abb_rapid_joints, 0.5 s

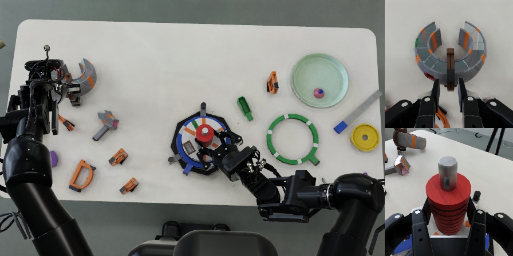R joints 64 -20 -22 97 -102 -22 -37, 381 6 137, 66 62 -42, 68 -73 -2, 52. L joints -90 32 61 -43 25 -32 -6, 505 431 146, 39 6 -92, 12 -99 -1, 27. Camera 140 29 1358, 21 1 -98, 5 -100 0
T_ROB_R: MoveAbsJ [63.6,-19.8,-22.1,97.4,-102.0,-22.0,-36.6], vmax, fine, tool0;
T_ROB_R: g_MoveTo 52.2;
T_ROB_L: MoveAbsJ [-90.0,31.8,61.3,-43.5,25.4,-32.5,-6.0], vmax, fine, tool0;
T_ROB_L: g_MoveTo 26.5;

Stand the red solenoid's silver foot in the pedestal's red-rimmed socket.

T_ROB_R: MoveAbsJ [62.9,-20.0,-21.3,97.3,-102.6,-21.5,-36.5], vmax, fine, tool0;
T_ROB_R: g_MoveTo 67.2;
T_ROB_L: g_MoveTo 26.2;
